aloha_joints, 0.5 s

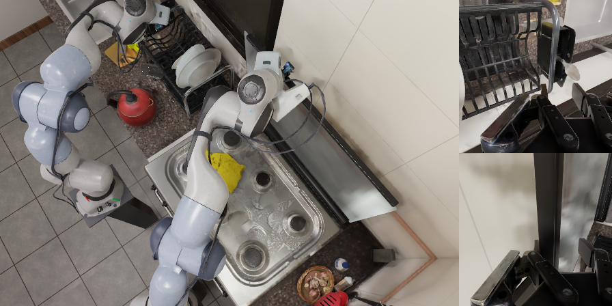R joints 36 31 -12 -53 3 122 -65, 742 94 550, 58 23 -78, -80 3 -59, 56. L joints 42 8 -11 -109 29 146 16, 585 707 360, 29 48 -83, -2 87 49, 40. Camera 277 -265 1548, 17 24 -96, 81 -59 0
[0.740, 0.145, -0.195, -1.909, 0.498, 2.543, 0.282, 0.46, 0.631, 0.546, -0.211, -0.917, 0.053, 2.134, -1.137, 0.64]

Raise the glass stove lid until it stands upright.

[0.740, 0.145, -0.195, -1.909, 0.498, 2.543, 0.282, 0.46, 0.617, 0.598, -0.210, -0.857, 0.049, 2.100, -1.166, 0.64]
